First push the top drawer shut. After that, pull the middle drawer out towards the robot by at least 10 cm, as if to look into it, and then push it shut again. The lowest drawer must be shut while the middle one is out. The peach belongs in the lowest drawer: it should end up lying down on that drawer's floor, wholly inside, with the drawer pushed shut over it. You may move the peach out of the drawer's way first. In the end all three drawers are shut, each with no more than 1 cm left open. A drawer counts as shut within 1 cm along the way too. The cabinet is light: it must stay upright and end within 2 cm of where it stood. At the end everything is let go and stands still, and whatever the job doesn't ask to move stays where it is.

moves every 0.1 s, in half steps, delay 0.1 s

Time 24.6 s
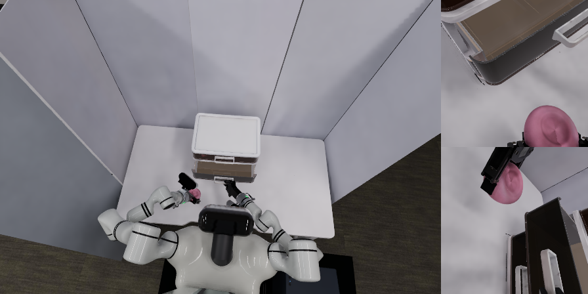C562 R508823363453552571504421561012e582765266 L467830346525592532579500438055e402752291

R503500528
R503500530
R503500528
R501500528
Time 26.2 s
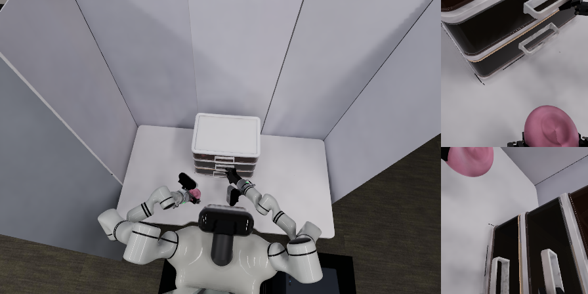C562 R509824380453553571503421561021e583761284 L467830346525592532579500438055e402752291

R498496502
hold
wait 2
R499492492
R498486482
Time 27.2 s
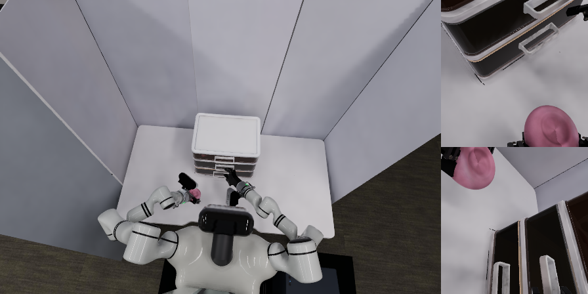C562 R509820376452552571504421561030e584762280 L467830346525592532579500438055e402752291

R500510474
R498514476
R496518482
R495522486
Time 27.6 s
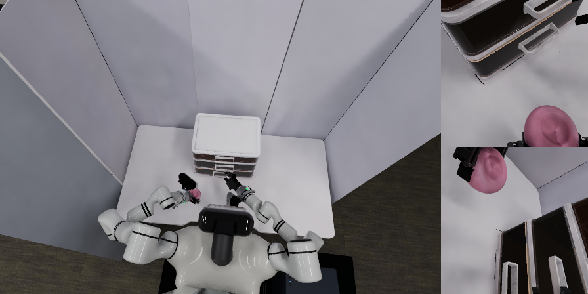C562 R509822371453553571504421561030e584763276 L467830346525592532579500438055e402752291

R495526490
R495528494
R496526498
R496526498
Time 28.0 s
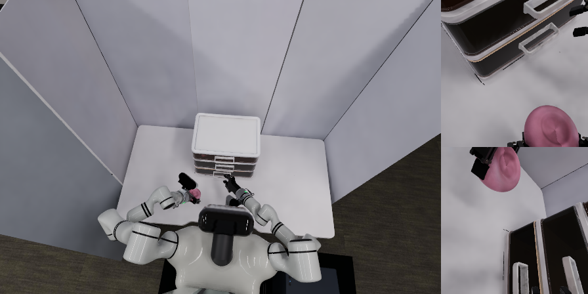C562 R508827369453553571503421561030e581765274 L467830346525592532579500438055e402752291

R494524499
R494526499
R494526501
R496526498
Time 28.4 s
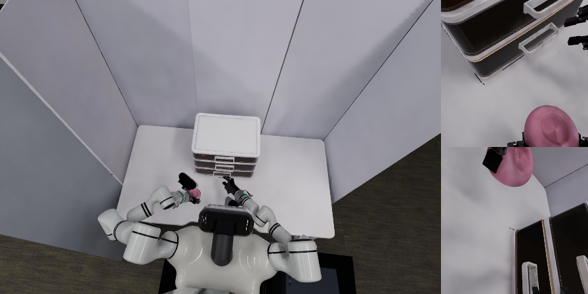C562 R507833369453553571503421561030e577766273 L467830346525592532579500438055e402752291

R496524500
R494524501
R494524505
R493524507
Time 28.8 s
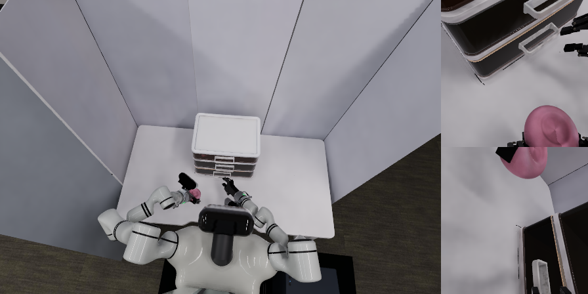C562 R507838369453553571504421561030e573767273 L467830346525592532579500438055e402752291

R495520511
R495518514
R496516518
R496514520
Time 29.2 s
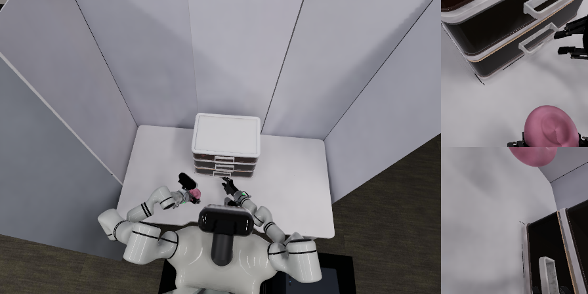C562 R507843372453553571504421562030e569767277 L467830346525592532579500438055e402752291

R496512520
R496512518
R496510516
R496510518
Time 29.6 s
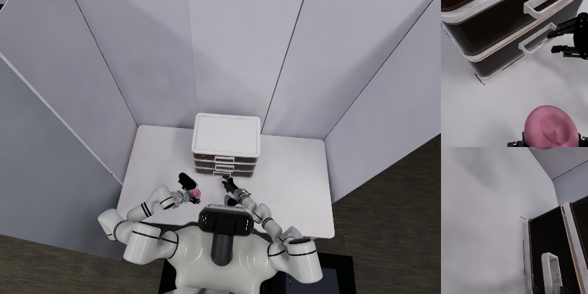C562 R507846376453553571503421561030e565766283 L467830346525592532579500438055e402752291

R498510518
R498510518
R497504510500500500469
R499498506500502500469
